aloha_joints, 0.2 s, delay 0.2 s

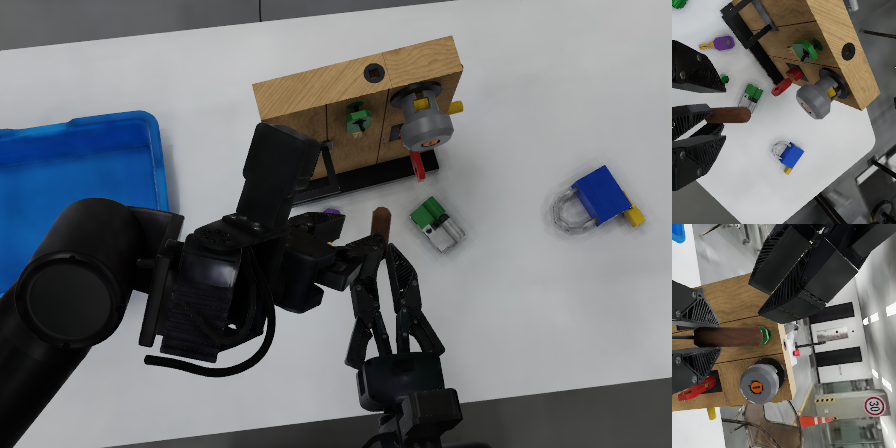R joints 12 -18 49 -102 -10 -14 -48, 387 -27 279, 99 2 -14, 0 -99 -16, 19. L joints -39 35 -39 -114 116 67 56, 401 0 346, 28 -52 -81, -56 -77 30, 40. Camera 233 38 1178, 22 -2 -98, -11 -99 0
[-0.682, 0.615, -0.677, -1.986, 2.023, 1.162, 0.969, 0.39, 0.203, -0.309, 0.864, -1.789, -0.168, -0.242, -0.845, 0.18]

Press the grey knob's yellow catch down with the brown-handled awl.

[-0.682, 0.616, -0.678, -1.986, 2.023, 1.162, 0.968, 0.38, 0.177, -0.310, 0.903, -1.771, -0.138, -0.268, -0.873, 0.00]
